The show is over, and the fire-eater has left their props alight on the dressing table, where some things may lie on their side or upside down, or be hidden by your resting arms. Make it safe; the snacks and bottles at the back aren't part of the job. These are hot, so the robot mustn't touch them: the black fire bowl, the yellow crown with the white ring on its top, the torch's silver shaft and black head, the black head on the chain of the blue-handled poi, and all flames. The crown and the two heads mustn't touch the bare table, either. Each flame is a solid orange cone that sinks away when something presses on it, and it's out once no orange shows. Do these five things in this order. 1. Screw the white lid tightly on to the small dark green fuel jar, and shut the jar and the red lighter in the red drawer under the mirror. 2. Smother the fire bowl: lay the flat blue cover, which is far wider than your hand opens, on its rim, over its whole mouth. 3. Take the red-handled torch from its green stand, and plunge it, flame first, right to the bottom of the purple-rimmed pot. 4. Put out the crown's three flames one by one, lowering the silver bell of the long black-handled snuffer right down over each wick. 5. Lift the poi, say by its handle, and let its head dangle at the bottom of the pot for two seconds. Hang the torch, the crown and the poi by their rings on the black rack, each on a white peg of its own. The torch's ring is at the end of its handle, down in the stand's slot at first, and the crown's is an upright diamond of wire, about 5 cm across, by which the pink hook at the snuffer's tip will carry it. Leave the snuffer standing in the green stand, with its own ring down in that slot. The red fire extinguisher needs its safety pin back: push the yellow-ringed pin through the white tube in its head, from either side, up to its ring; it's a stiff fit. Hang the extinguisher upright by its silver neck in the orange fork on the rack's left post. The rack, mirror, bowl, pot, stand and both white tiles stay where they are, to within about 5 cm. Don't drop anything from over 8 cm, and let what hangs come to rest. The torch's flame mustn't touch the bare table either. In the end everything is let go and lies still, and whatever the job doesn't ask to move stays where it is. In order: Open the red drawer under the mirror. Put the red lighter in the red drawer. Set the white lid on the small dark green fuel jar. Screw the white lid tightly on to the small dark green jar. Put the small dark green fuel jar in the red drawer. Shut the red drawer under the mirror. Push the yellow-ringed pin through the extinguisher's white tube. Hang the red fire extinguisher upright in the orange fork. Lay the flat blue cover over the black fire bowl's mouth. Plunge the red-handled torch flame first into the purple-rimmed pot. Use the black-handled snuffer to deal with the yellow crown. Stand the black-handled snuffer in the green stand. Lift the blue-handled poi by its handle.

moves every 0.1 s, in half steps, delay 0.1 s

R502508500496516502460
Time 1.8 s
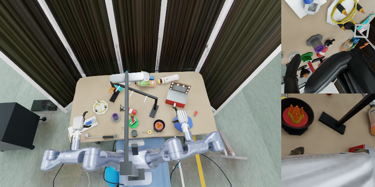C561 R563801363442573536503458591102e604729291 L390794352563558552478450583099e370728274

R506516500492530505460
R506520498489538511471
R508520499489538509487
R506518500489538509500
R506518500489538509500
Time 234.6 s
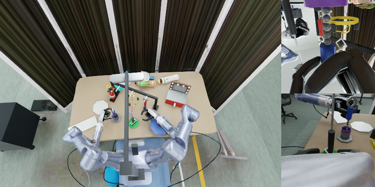C561 R499798358409536480478498597037e575722335 L439797368591483539460497592023e389744311

hold
hold
hold
hold
hold
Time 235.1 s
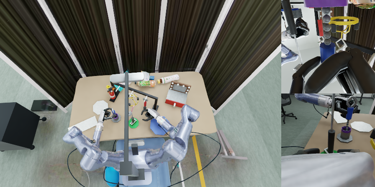C561 R499798358409536480478498597037e575722335 L439798368591483539460497592023e389743311

hold
L500474500
L500448500
L498432502
L498432504
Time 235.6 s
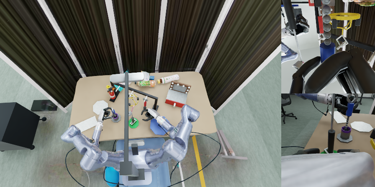C561 R499798358409536480478498597037e575722335 L439792368591484539460498592023e388739312

L500432506502498498490
L499432510502496500490
L502456532502480500490
L502480556502468500490
L509500561500464496490e550542532
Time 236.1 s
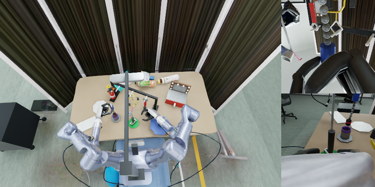C561 R499798358409536480478498597038e575722335 L438779373587485547452496587023e388731316

L509506563502462498490e560550533
L509510565502462498490
L507508563502464498490
L507504537502478498490
L508502531502484498490
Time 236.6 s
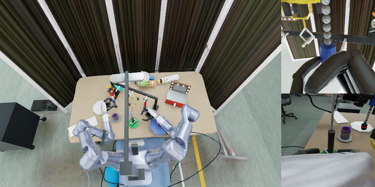C561 R499798358409536480478498597038e575722335 L440781388568484572427496568023e401742322

L503504536500480500490
L505502535500482498490
L504502526502486498490
L504502522502492500490
L507502519
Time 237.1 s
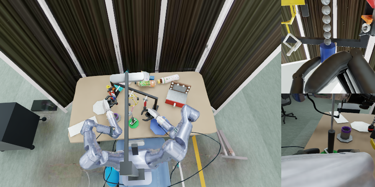C561 R499798358409536480478498597038e575722335 L441783396557484581418496557023e410747324

L507500515500498500490
L507500515
L507500515500496500490
L505500514
L505500510
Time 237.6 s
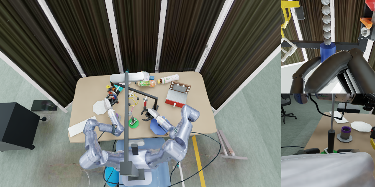C561 R499798358409536480478498597038e575722335 L442784399555484582416496555023e413747325

L502498506
hold
hold
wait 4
L505500512502498500490
L510500525502496502490
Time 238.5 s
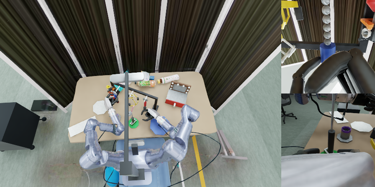C561 R499798358409536480478498597038e575722335 L442784401554484583416496554023e414748325

L516506529
L516506527
L509506517
L509504515
L507506515
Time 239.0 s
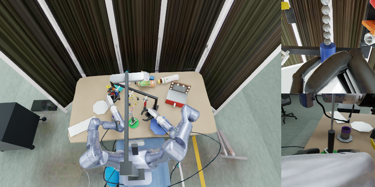C561 R499798358409536480478498597038e575722335 L445784407553484583415495553023e419748327

L509506515
L507506513e517494507
L505508508e518496505
L504512506
L502514504
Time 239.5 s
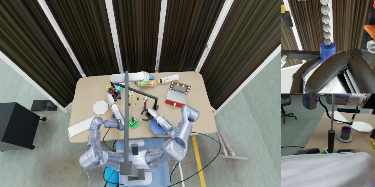C561 R499798358409536480478498597038e575722335 L446786410553484583415495553023e422747328

L504512500
L502506500
hold
hold
hold
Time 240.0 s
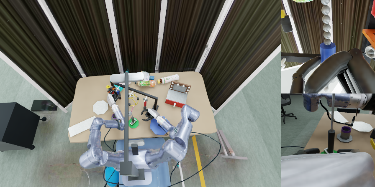C561 R499798358409536480478498597038e575722335 L446787411553484583415495553023e423748327

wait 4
L500500500500500500524
L500500500500500500524
L500500500500500500515
L500500500500500500505
hold
hold
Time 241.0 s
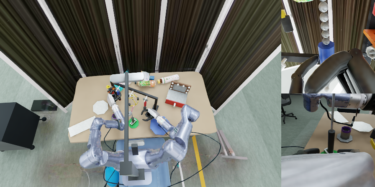C561 R499798358409536480478498597038e575722335 L447787411553484583415495553034e423748327

hold
L486500479
L473500458
L458498451
L456492452
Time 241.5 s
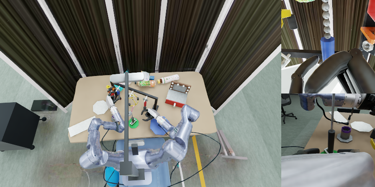C561 R499798358409536480478498597038e575722335 L444787405553483583416495553034e419748326

L470492472
L471488482
L469484482
L463484481e474480500
L473488486e480482500
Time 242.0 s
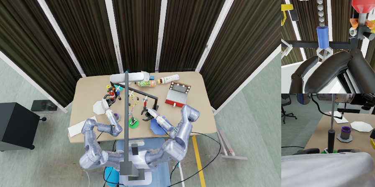C561 R499798358409536480478498597038e575722335 L435784398553483583415495553034e411746325

L483494491
L485494493
L485492493
L483492493
L485492493
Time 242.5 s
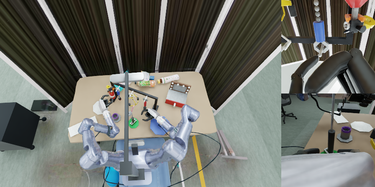C561 R499798358409536480478498597038e575722335 L431782396553484583415495553034e407743325

L487494493
L487494493
L490496495
L494496498
hold
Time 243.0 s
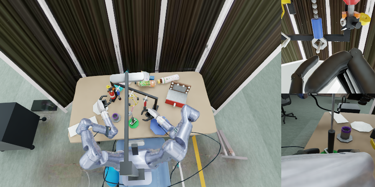C561 R499798358409536480478498597038e575722335 L429781394553484583415495553034e405742324

hold
hold
hold
hold
hold
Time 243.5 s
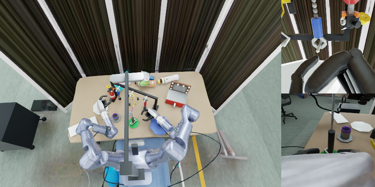C561 R499798358409536480478498597038e575722335 L429781394553484583415495553035e404742324

hold
hold
hold
hold
hold
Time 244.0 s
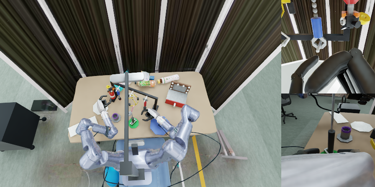C561 R499798358409536480478498597038e575722335 L429781394553484583415495553035e404742324

hold
hold
hold
hold
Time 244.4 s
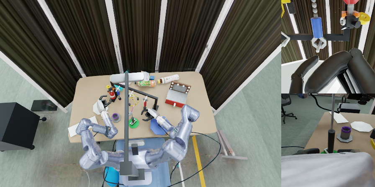C561 R499798358409536480478498597038e575722335 L429781394553484583415495553035e404742324

hold
hold
hold
hold
hold
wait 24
done
